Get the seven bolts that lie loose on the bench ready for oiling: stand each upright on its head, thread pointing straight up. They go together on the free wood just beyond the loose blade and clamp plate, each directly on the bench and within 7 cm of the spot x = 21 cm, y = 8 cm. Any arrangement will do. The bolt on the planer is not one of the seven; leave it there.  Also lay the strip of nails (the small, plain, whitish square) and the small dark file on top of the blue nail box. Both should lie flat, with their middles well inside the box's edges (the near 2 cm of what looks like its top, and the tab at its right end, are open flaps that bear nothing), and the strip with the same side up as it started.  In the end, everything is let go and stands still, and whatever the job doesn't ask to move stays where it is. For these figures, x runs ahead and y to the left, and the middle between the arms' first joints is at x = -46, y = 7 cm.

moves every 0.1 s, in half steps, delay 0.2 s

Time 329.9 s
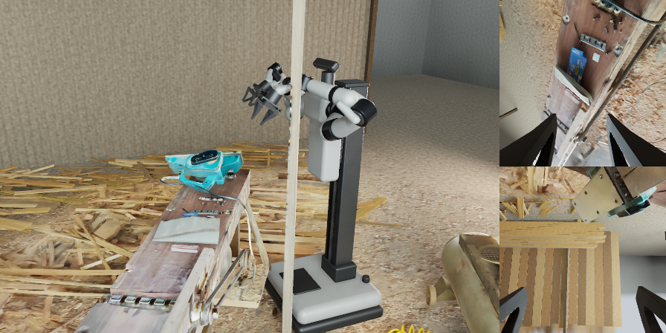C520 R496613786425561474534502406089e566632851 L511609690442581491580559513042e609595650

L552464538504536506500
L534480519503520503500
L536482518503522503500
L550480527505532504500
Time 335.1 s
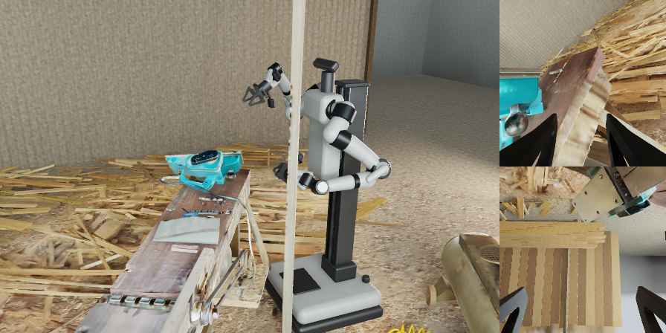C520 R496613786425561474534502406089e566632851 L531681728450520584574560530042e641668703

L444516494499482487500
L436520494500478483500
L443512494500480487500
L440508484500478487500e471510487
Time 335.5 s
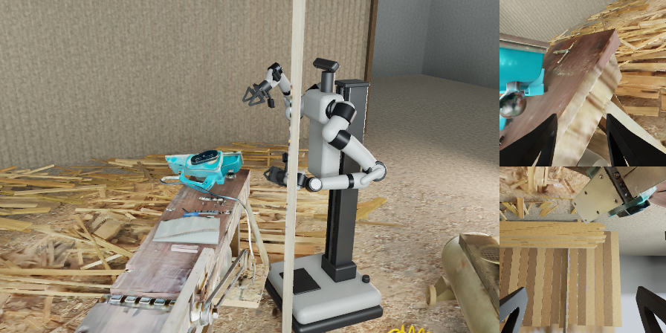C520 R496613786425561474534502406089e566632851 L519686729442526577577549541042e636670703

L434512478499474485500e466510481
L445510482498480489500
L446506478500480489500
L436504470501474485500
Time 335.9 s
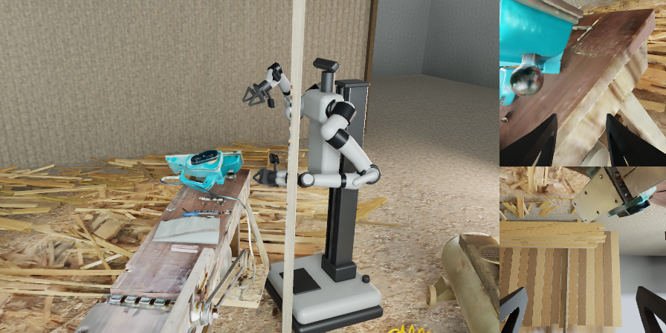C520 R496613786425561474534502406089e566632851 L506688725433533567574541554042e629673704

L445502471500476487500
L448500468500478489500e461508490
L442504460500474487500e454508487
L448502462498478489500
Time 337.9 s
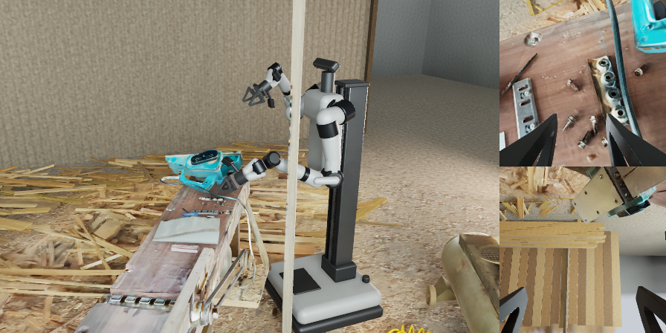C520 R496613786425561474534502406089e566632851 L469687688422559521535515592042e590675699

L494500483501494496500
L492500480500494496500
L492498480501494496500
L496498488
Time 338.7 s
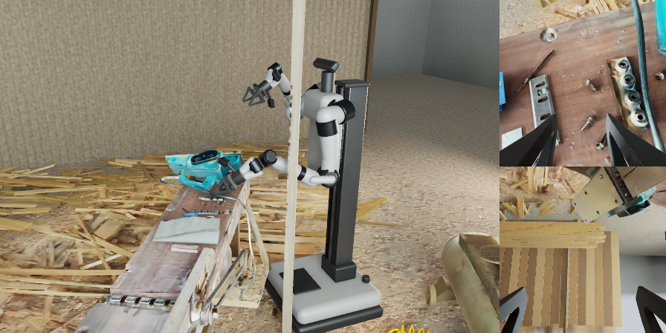C520 R496613786425561474534502406089e566632851 L466686684422560517530513594042e586674699

hold
L503504499
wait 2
L496500488498496499500e493500506
L485500454498486499500e475498521
L477504417501474498500e452494538
L473506399503466497500e432488552
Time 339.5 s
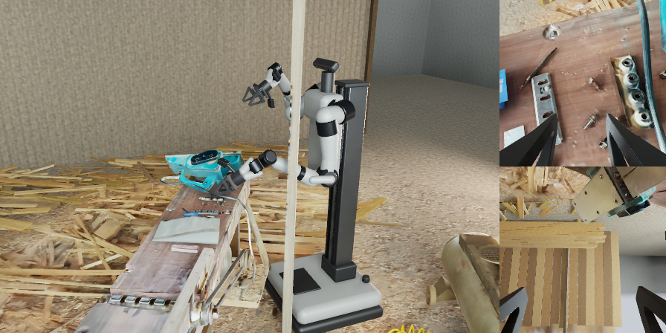C520 R496613786425561474534502406089e566632851 L466687679422562513526513596042e582673701

L476516410508466495500e420478560
L484530434514468492500e420470562
L491540460517476489500e428466557
L492536488516484491500e443468545
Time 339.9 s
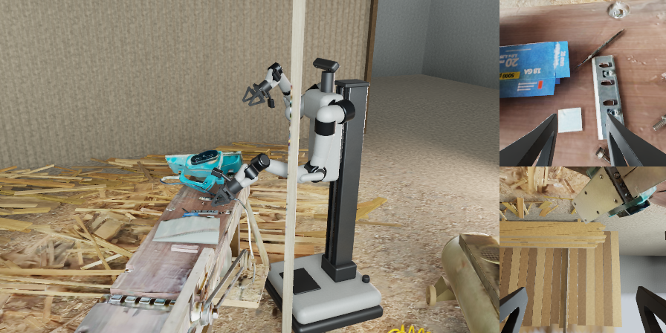C520 R496613786425561474534502406089e566632851 L463693658426567495501508600042e571670710

L491520501510492495500e464478527
L490502505e483490511
L496496500
L498496499
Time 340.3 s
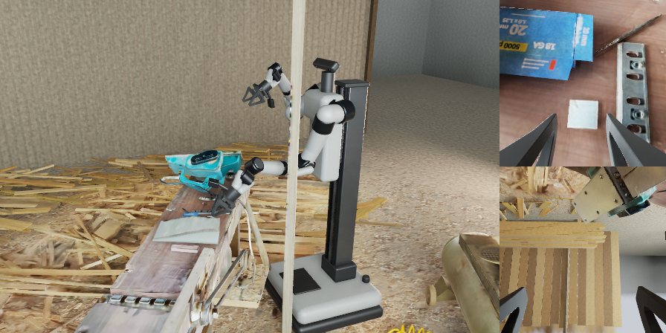C520 R496613786425561474534502406089e566632851 L463698657430571495493500600042e562666717

L497496501
L497496501
L497496501
L497496501
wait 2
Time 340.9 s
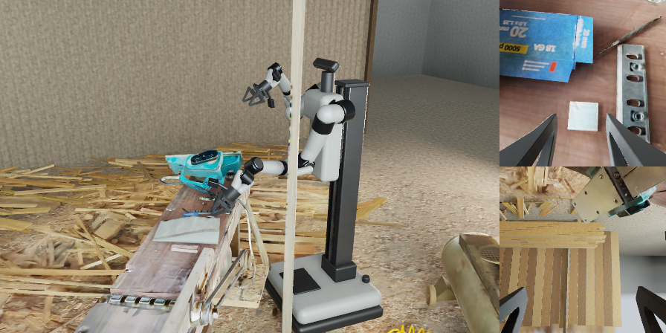C520 R496613786425561474534502406089e566632851 L463698656430571495493500600042e561666717

L494502500501504498500
L489504500501506496500
L485504499500508496500
L491506495498506495500
L498512493
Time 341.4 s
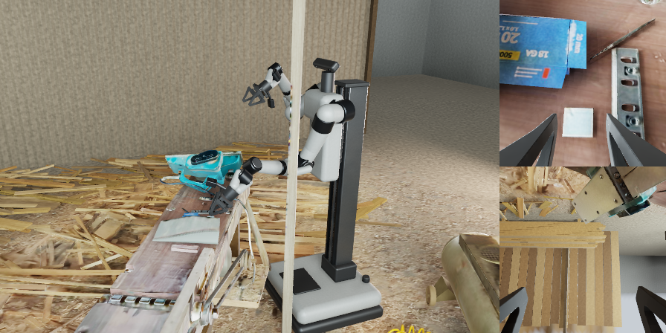C520 R496613786425561474534502406089e566632851 L460698658431572499497499600042e560665716

L502514494
L504516495
L504518495
L505520493
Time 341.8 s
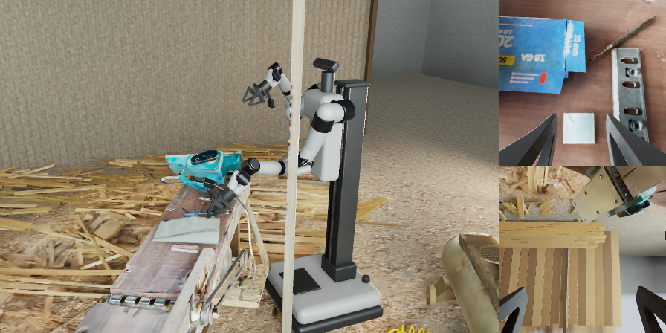C520 R496613786425561474534502406089e566632851 L460700658431573499499500600042e560664715

L504512495
L503512497
L501514496
L501516496
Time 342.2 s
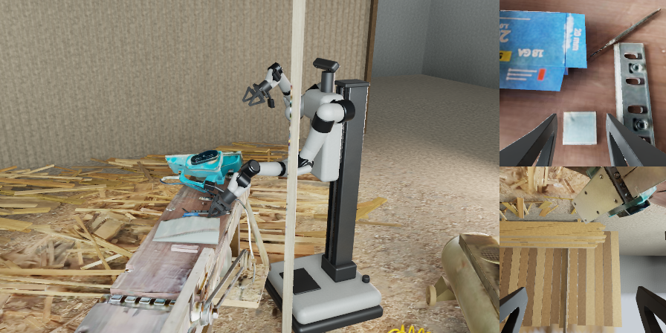C520 R496613786425561474534502406089e566632851 L460702657432573499499500600042e560664715

L503514497
L503512497
L500500500500500500500
hold
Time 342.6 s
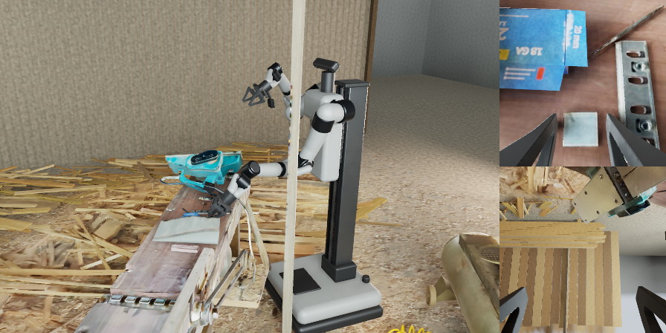C520 R496613786425561474534502406089e566632851 L459703657431573499499501600042e560664715

hold
hold
L501502498500498500483
L501504498500500500483
L501502498500500500490
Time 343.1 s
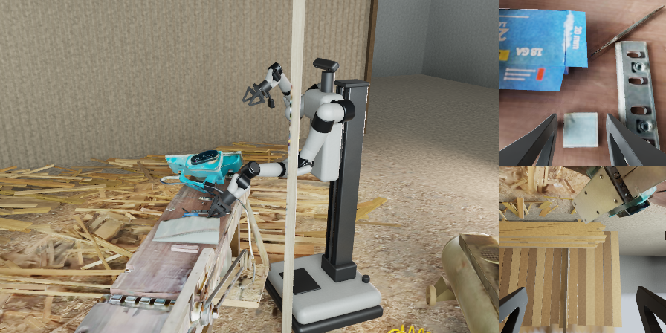C520 R496613786425561474534502406089e566632851 L459703657431573499499501600035e560664715

hold
L500490500
L500474500
L488466485499494502507
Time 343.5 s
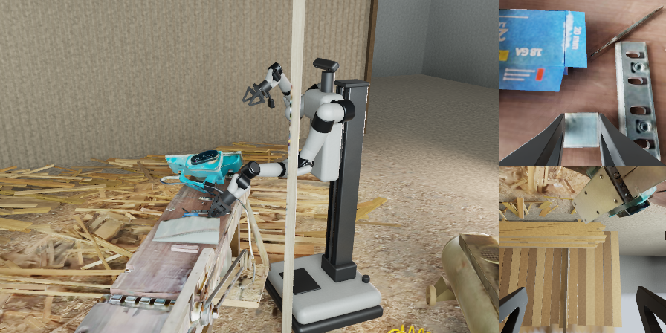C520 R496613786425561474534502406089e566632851 L459703657431573499499500600029e559664714

L472462471497492503500
L457462454495486507500
L450468452497484508500
L464478472498490506500
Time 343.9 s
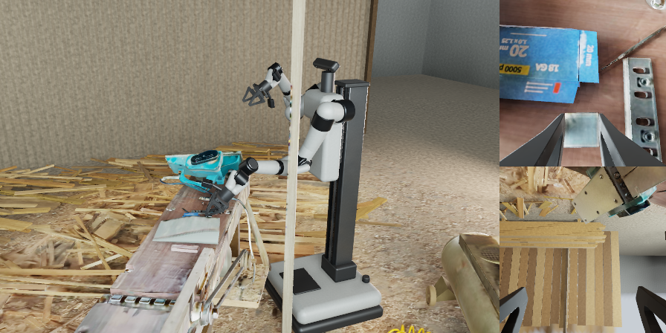C520 R496613786425561474534502406089e566632851 L455697650431572493492502600029e555660712

L462478475497490508500
L460486470497488508500e473466475
L464486470498490506500e477468470
L469482467495490507500
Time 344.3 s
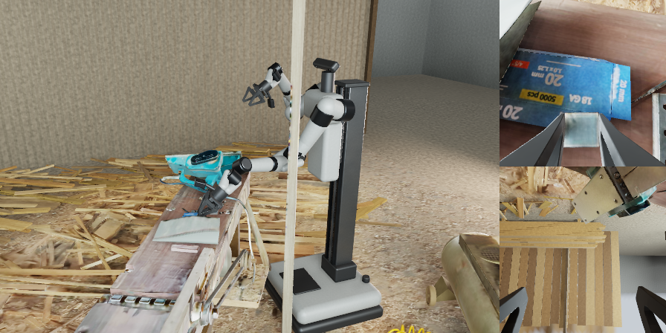C520 R496613786425561474534502406089e566632851 L449696646429570487484502599029e549654709

L478488466495488507500
L481496476496490505500
L483496483497494503500
L487492484497496503500
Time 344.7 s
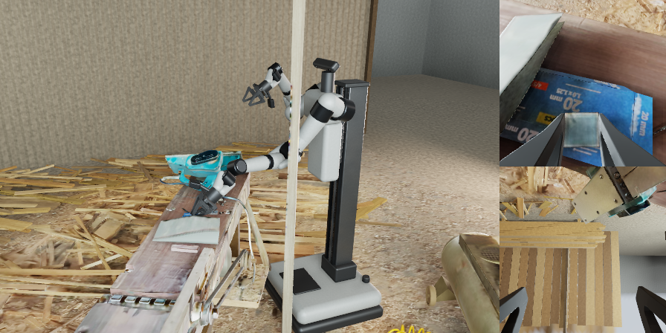C520 R496613786425561474534502406089e566632851 L443695641428567481477503597029e545648705

L489492483497494503500
L491498484499492504500
L491500484499492504500
L489498483497494503500
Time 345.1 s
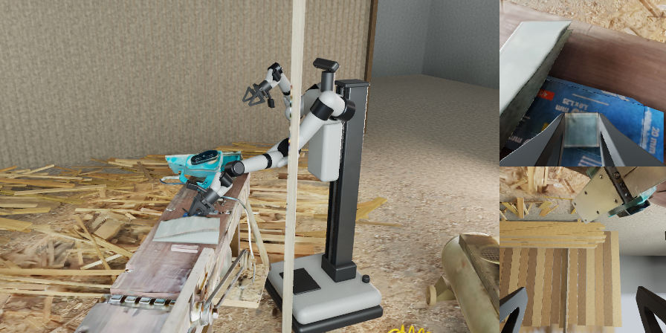C520 R496613786425561474534502406089e566632851 L441695638428566477473503596029e543644702

L490496486497496503500
L495494492
L498494493
L500496496
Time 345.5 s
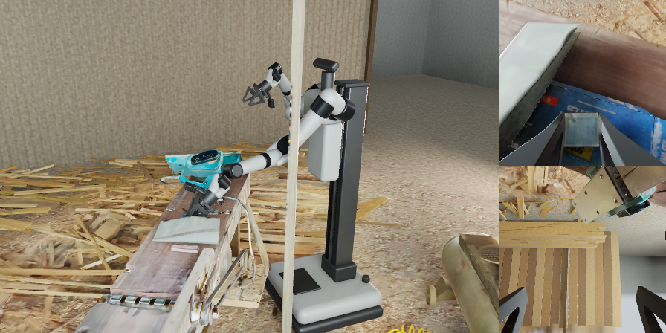C520 R496613786425561474534502406089e566632851 L440695637428565475471504596029e542642701

L500496496
L500496496
L500496496
hold
hold
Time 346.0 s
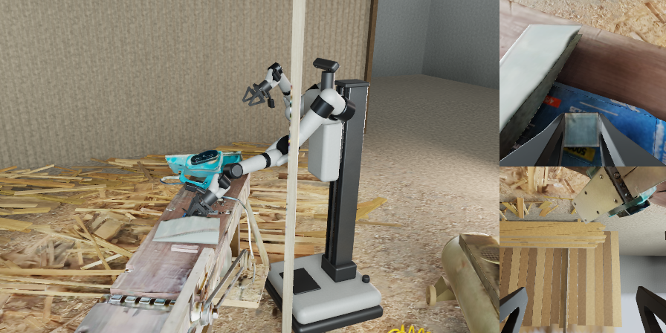C520 R496613786425561474534502406089e566632851 L440695637428565475471504596029e542642701

hold
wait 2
L500504500
L500508500
L502512501
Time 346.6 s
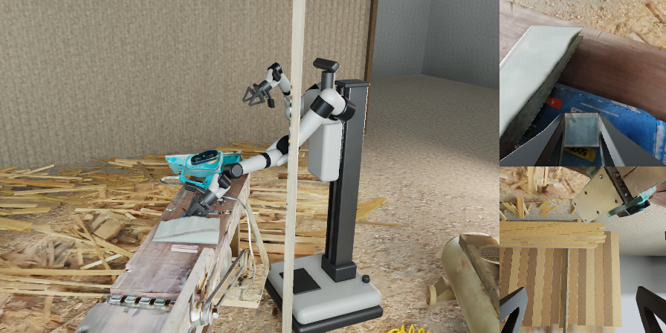C520 R496613786425561474534502406089e566632851 L440695636428564475470504595029e542642700

L502514501
L500512500
L499510502
L501510503
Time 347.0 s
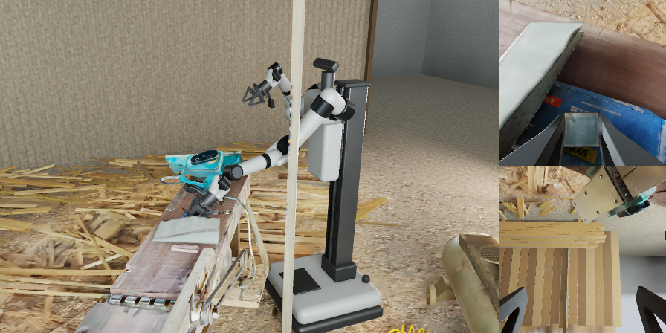C520 R496613786425561474534502406089e566632851 L440697636427564475470504595029e542641700

L503512503
L504516501
L504516501
L504518501
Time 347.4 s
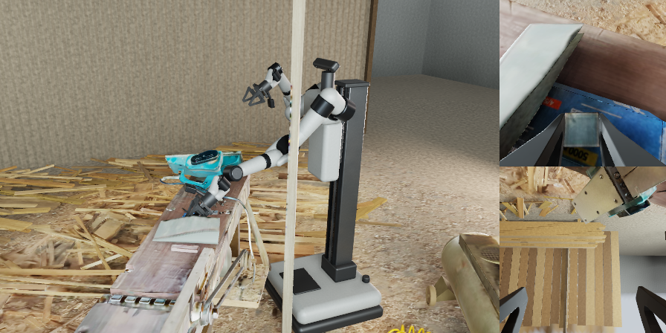C520 R496613786425561474534502406089e566632851 L439697636427563474471505595029e542640698

L506522502
L509524503
L500500500500500500500
hold
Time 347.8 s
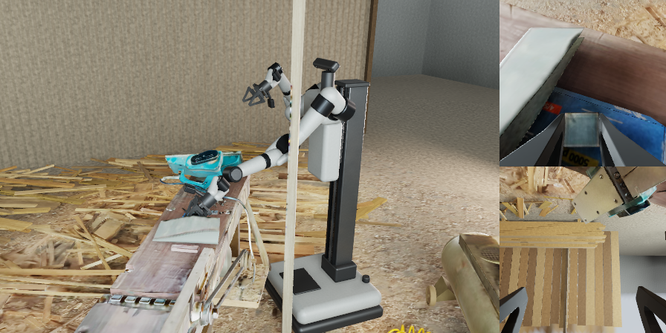C520 R496613786425561474534502406089e566632851 L438697636426562474471505595029e542639697

hold
L502504501
L502504501501500498515
L502504501500500500515
L502504501500500500510
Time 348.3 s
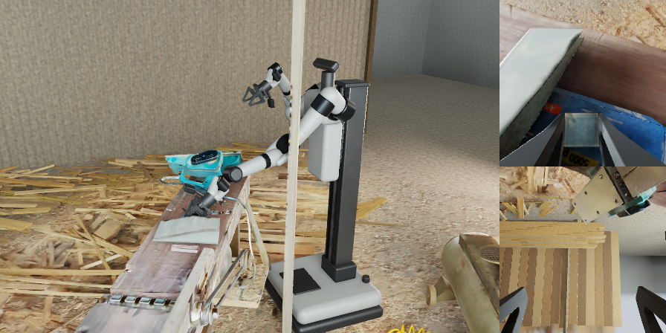C520 R496613786425561474534502406089e566632851 L439697636426562474471505595037e542639697

hold
L501504503
L501504503
L500492504
L501478503
L494474523501512498500
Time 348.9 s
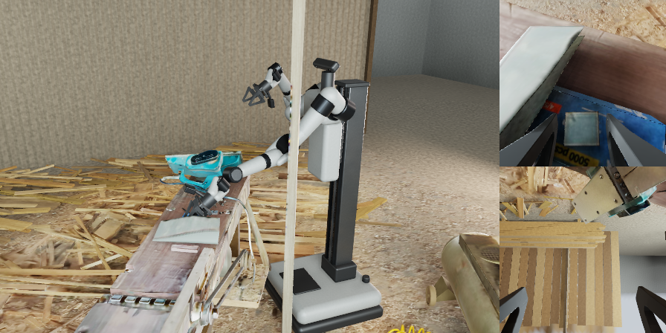C520 R496613786425561474534502406089e566632851 L439697635427562473470505595042e542640698

L488478545500520496500
L486490567500528494500
L489504577501532492500
L493510578502532490500
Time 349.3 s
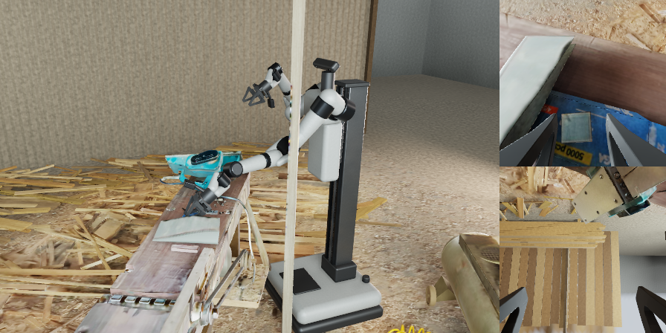C520 R496613786425561474534502406089e566632851 L438693641426564481481507598042e543644702

L494510579502530490500
L494504556500522494500
L494506547500518494500
L497508544498518493500
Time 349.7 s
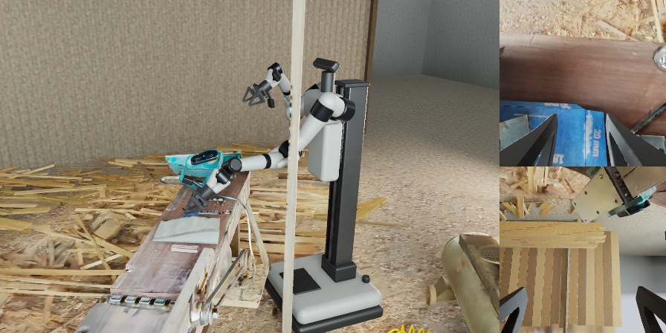C520 R496613786425561474534502406089e566632851 L437695655427569496501507600042e545648705

L494506545500518494500
L500506530500512496500
L499508521498510495500
L496510522500510496500
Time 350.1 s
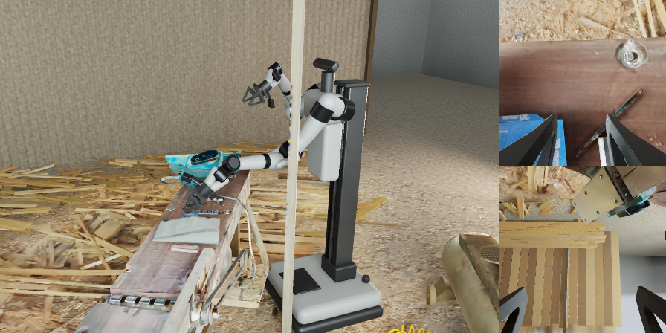C520 R496613786425561474534502406089e566632851 L436696663430571503511506599042e546649706

L496506518499508497500
L494502517499508497500
L493500519498508499500
L494502517498508499500
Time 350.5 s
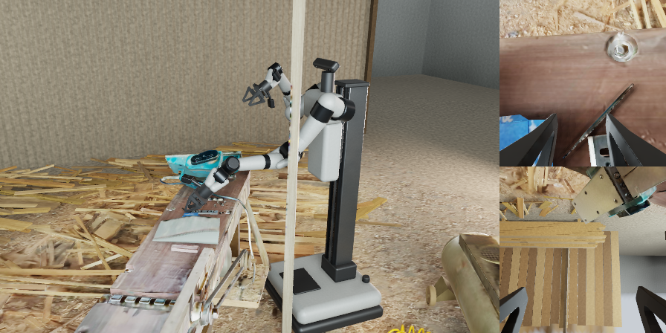C520 R496613786425561474534502406089e566632851 L436698666431572506515506599042e546649705

L494502517498508499500
L495502513499508497500
L495498509498506499500
L495494502
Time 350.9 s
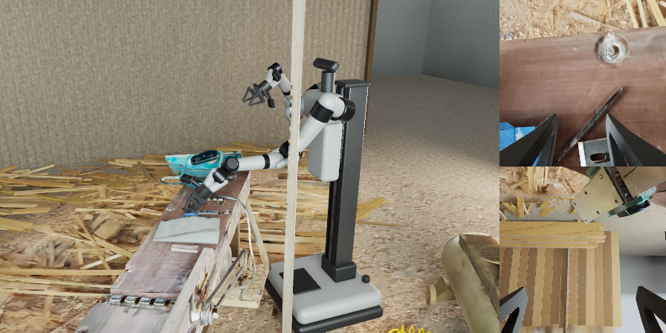C520 R496613786425561474534502406089e566632851 L435700668432573508518505598042e546649705

L497492503
L497492503
L497494503
hold
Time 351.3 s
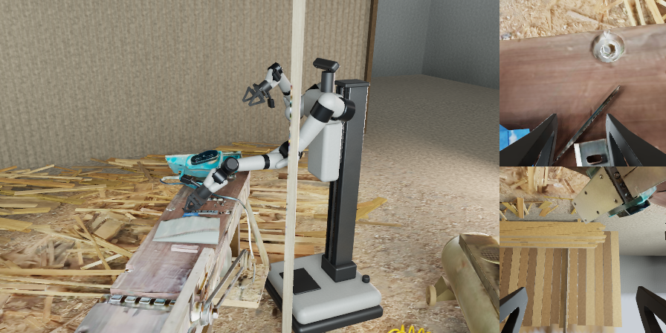C520 R496613786425561474534502406089e566632851 L435700669432573509519506598042e546649705

hold
hold
hold
L491500501499502497500
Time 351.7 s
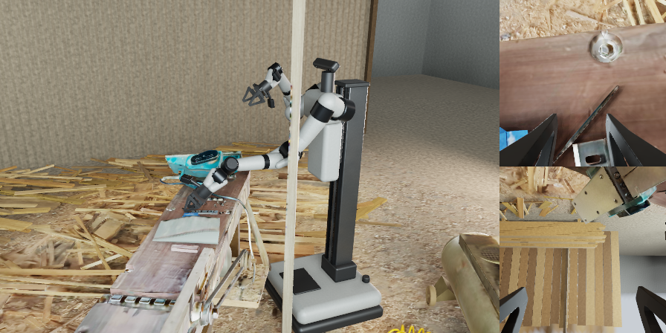C520 R496613786425561474534502406089e566632851 L435700669433574509520506598042e545647705

L484500503
L483496500498502499500
L489502494
L497512497
L502518494
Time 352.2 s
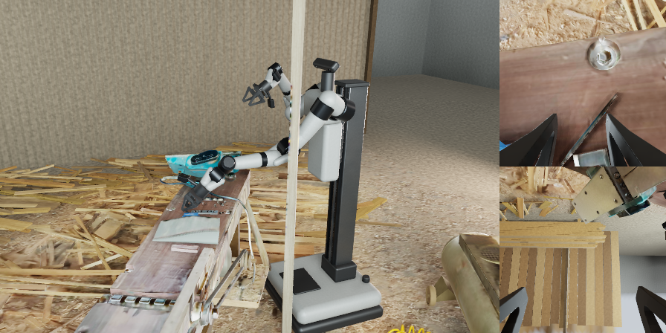C520 R496613786425561474534502406089e566632851 L432700670434575510523508597042e543644703

L502518494
L500510494
L500500496
L500498496
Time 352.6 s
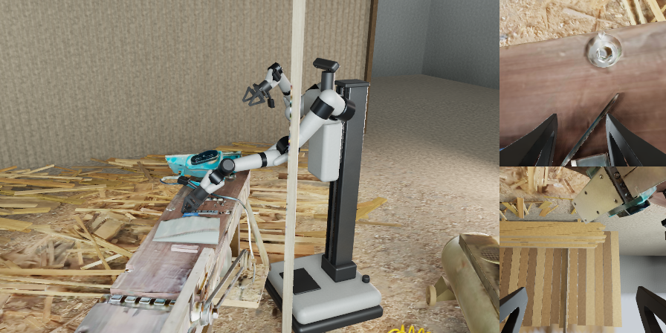C520 R496613786425561474534502406089e566632851 L432702670434575510523508597042e542643702

hold
hold
hold
hold
L501504498502498501468
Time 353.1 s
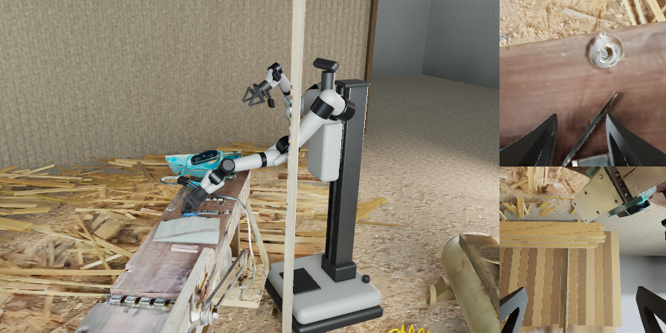C520 R496613786425561474534502406089e566632851 L432702670434575510523508597042e542643702

L500506500502498501468
L500502500500500500480
hold
L500502504
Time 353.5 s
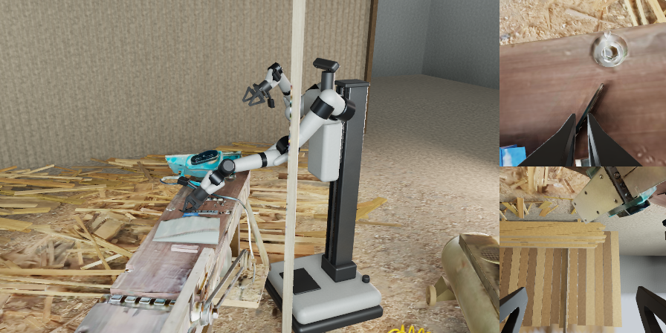C520 R496613786425561474534502406089e566632851 L432702669433574509521508597008e542643702

hold
hold
hold
hold
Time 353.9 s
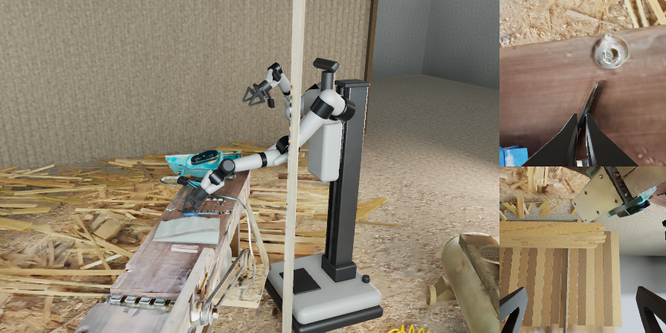C520 R496613786425561474534502406089e566632851 L432702669433574509521508597008e542643702

hold
hold
L500504500
L500506500
L501506498
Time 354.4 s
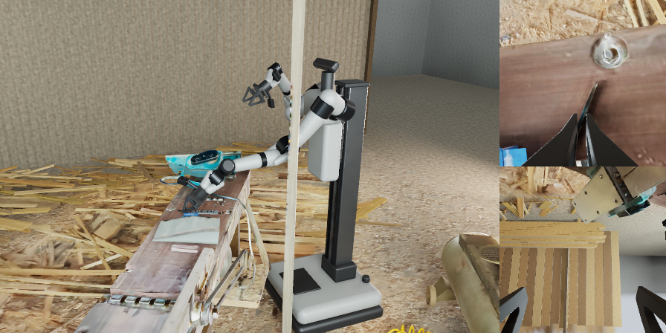C520 R496613786425561474534502406089e566632851 L432702669434574509522508597008e542642702

L503506497
L503504497
L503504497
L503506497
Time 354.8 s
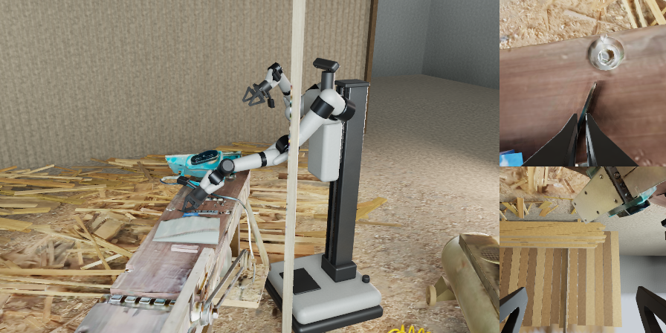C520 R496613786425561474534502406089e566632851 L432702670433574510523508597008e542642702

L503506497
L503504497
L503504497
L503504497
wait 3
L501502498500498500495
L501504498500498500495
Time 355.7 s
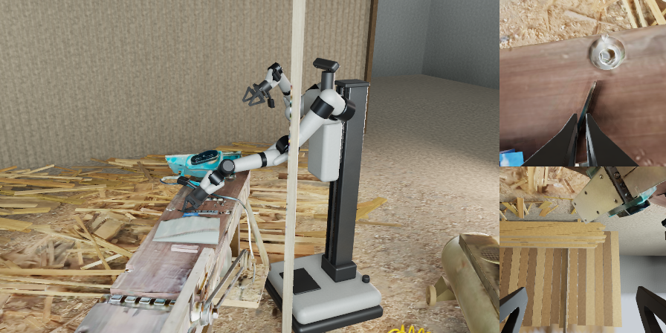C520 R496613786425561474534502406089e566632851 L432702669433574510522508597008e542642702

L502504501500500500495
L501504503500500500495
L498488506500500500495
L495474509500500500506
